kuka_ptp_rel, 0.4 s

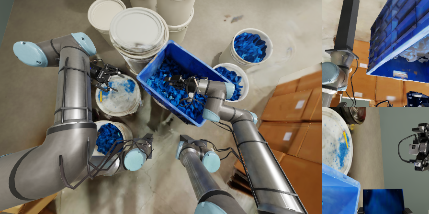R joints 75 -96 131 -133 -19 7, 473 43 796, 29 90 -33, 9 32 94, 44. L joints 108 -68 79 -44 -137 150, 442 309 817, -31 -87 -38, 95 -31 -6, 85. Camera 248 74 1308, 13 1 -99, 2 -100 -1

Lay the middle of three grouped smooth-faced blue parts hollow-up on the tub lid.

R: PTP_REL {A1 0.12, A2 -0.01, A3 -0.14, A4 -0.44, A5 -0.42, A6 0.69}
R: GRIP(33.4)
L: PTP_REL {A1 -9.02, A2 6.62, A3 -8.51, A4 7.44, A5 -5.29, A6 8.69}
L: GRIP(85.6)
